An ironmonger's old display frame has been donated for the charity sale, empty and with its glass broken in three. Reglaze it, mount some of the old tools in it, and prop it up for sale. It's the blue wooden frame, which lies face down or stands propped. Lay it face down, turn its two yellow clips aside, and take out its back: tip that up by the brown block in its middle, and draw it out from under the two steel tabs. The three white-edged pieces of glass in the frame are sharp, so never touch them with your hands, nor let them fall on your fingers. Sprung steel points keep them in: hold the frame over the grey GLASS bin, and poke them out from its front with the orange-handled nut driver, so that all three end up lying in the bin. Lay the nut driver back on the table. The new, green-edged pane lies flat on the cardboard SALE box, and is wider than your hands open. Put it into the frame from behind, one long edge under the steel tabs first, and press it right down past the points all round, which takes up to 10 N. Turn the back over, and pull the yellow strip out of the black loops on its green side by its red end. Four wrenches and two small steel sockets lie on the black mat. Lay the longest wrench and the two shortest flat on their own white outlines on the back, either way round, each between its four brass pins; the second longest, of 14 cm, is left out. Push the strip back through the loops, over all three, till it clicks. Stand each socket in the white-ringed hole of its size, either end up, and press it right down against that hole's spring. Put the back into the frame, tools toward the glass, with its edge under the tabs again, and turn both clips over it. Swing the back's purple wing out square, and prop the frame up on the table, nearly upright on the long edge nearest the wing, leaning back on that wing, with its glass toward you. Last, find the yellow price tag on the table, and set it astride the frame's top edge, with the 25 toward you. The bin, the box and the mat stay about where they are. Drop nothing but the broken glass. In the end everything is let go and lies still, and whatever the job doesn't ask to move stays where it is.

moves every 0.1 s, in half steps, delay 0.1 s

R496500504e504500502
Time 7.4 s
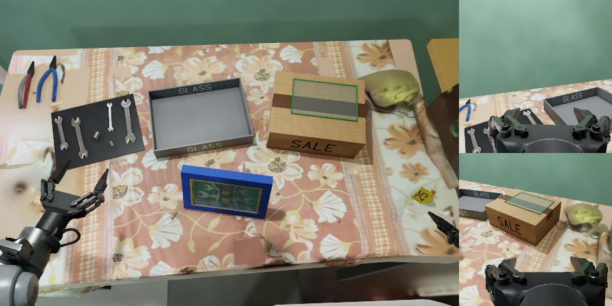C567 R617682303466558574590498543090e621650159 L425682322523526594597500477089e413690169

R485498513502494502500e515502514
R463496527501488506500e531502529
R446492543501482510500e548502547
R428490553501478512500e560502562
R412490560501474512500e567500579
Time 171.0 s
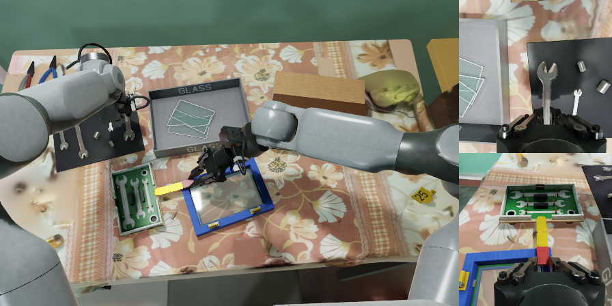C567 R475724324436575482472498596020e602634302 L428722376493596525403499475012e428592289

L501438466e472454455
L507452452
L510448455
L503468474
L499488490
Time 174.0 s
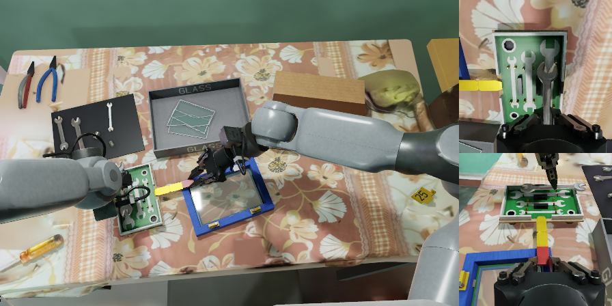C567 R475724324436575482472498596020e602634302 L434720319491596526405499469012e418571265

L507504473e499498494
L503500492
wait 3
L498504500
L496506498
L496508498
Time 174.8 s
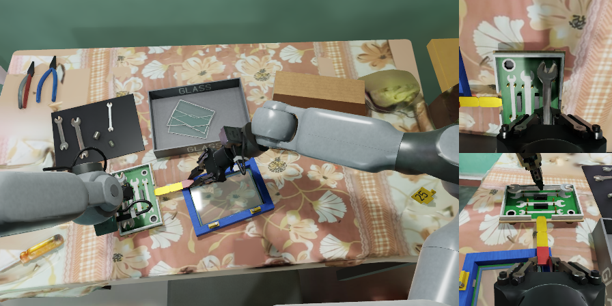C567 R475724324436575482472498596020e602634302 L435721313491596525405499469012e417570263

L500508500e480514500
L500508500e474516497
L500506500
L502504502
L504504504
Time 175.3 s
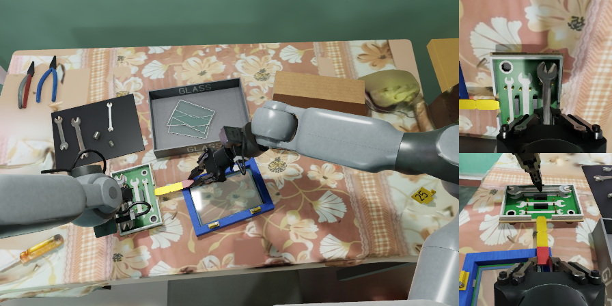C567 R475724324436575482472498596020e602634302 L434723313491596525405499469012e414572263

L502504502
L498504502e482510496
L498506502e480514496
L502508502
L502510502
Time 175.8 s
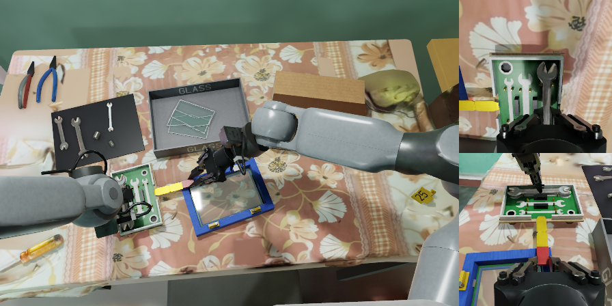C567 R475724324436575482472498596020e602634302 L434724313491596525405499469012e412574263

L500510502
L500506502
L500502504e490506499
L500502504e490506497
hold
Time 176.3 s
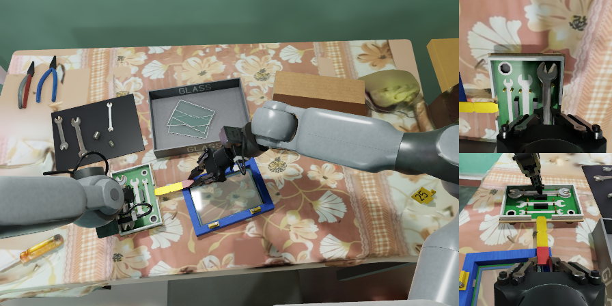C567 R475724324436575482472498596020e602634302 L434725313491596525405499468012e411576264

hold
L500500502500502500514
L500500502500502500505
hold
hold
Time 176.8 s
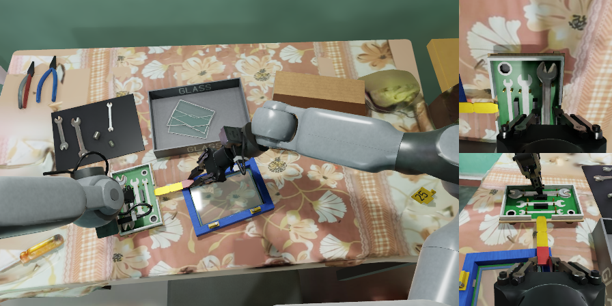C567 R475724324436575482472498596020e602634302 L434725313491596525405499469018e410576263

hold
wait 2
L502486500
L500472500
L500448500
L500432496
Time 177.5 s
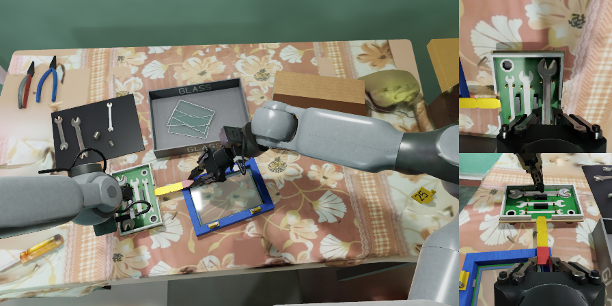C567 R475724324436575482472498596020e602634302 L434721313492596525405500469017e410574261

L502454500e492478455
L500484498e492496483
L503502494
hold
hold
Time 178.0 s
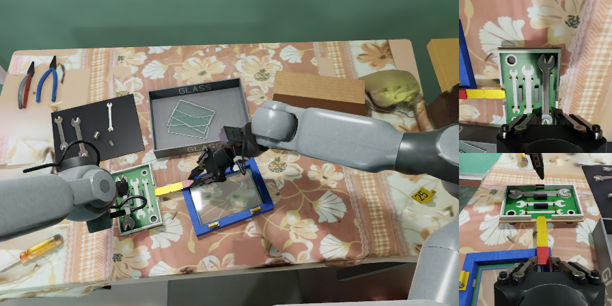C567 R475724324436575482472498596020e602634302 L434714313491596525405500469017e410570254

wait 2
L498502504e498502502
L487506525500498498500e499508510
L470512555e498514522
L450516581502496496500e499522534
L434520600502494496500e498530542
L415522610502494498500e499536548
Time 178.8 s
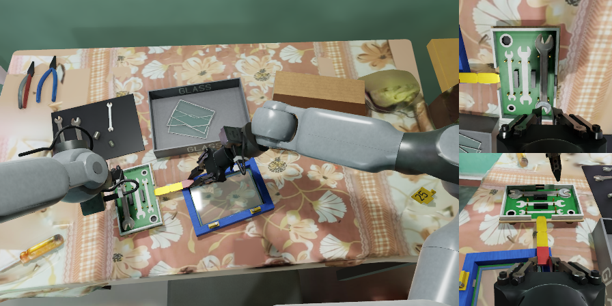C567 R475724324436575482472498596020e602634302 L429717324494597525405502468017e409573259

L402524615502494500500e499542552
L388524614502494502500e499548554
L381522609502494502500e499552552
L376518598502494502500e499554548
L379514587502494504500e500554544
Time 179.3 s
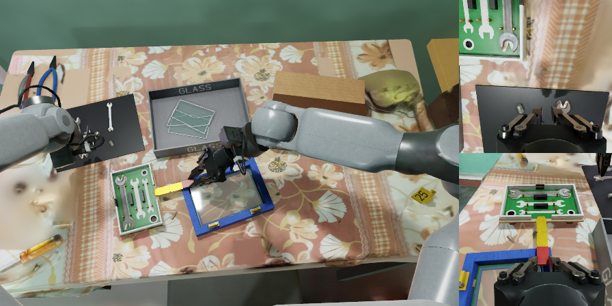C567 R475724324436575482472498596020e602634302 L405723349494597524406503465017e409584271

L386510573502494504500e500552540
L400506558502496504500e501546532
L415500546501496506500e499540526
L438498534e500530518
L464498523e501520512
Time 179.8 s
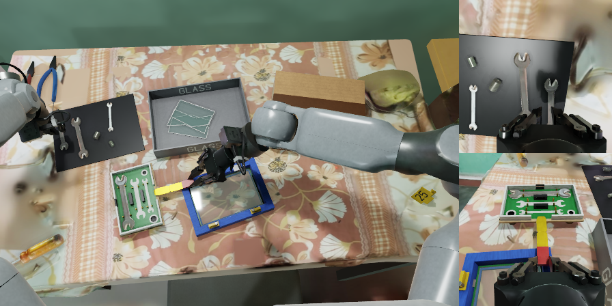C567 R475724324436575482472498596020e602634302 L382726364490597524407500462017e409595279

L481498508e499510506
L494498503
hold
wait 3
L500508500
L502516498
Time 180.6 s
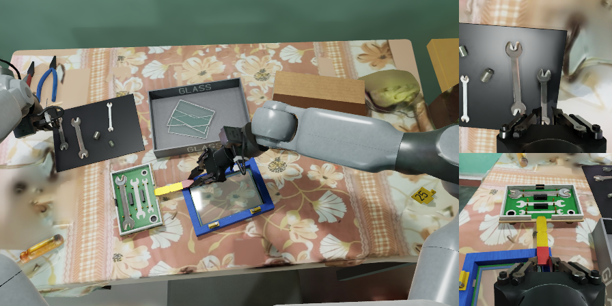C567 R475724324436575482472498596020e602634302 L378726366490596524408500462017e409598281

L504512498
L506510501e481512490
L506512501e477514490
L506514497
L506514499498502500500
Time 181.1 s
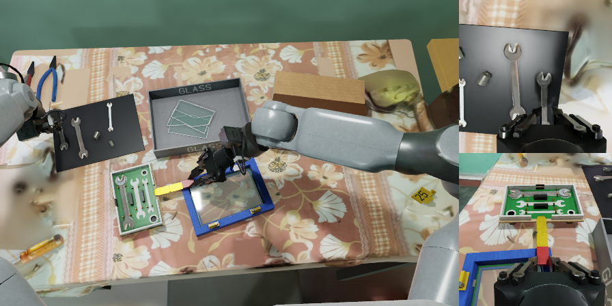C567 R475724324436575482472498596020e602634302 L379729365490596524408500462017e406600280

L504514498
L506514499
L506504503
L504504500e492504495
L504504500e492504495
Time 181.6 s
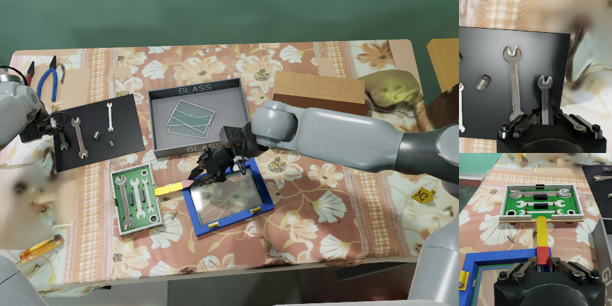C567 R475724324436575482472498596020e602634302 L379731365490597524407499462017e406601281

L504502498
L502502498
L502504496
L502504496
L502502496
L502502496
L502504496
L502504496
L502502496
L502502496
L502504496
L502504496
L502502496
L502502496
L502504496
L502504496
L502502496
L502502496
L502504496
L502504496
L502502496
L502502496
L502504496
L502506496
L502506496
L502506496
L502506496
L502506496
L502506496
L502506496
L502506496
L502506496
L502506496500500500483
L502506496500500500483
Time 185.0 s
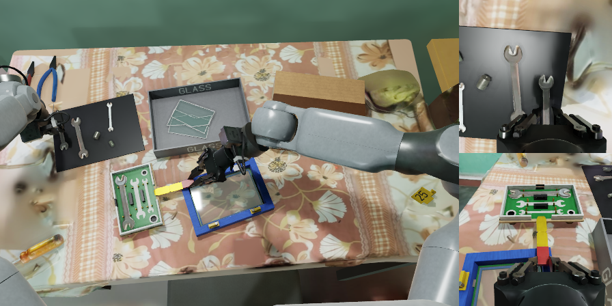C567 R475724324436575482472498596020e602634302 L379731365490596524407499463013e405602280

L502504496500500498491
L502504496500500498492
L502504496500500500492
L502504496
L502504496
